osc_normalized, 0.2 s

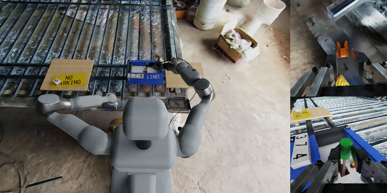R 730 -26 186, 35 89 -31, 93 -37 -4, 22. L 424 368 40, 32 45 -83, 83 -55 2, 26. Camera -197 8 1206, 51 -1 -86, 2 -100 3

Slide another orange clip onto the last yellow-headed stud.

[0.000, 0.000, 0.000, 0.000, 0.000, 0.000, 1.00, 0.009, 0.002, -0.030, 0.045, -0.004, 0.001, 0.51]
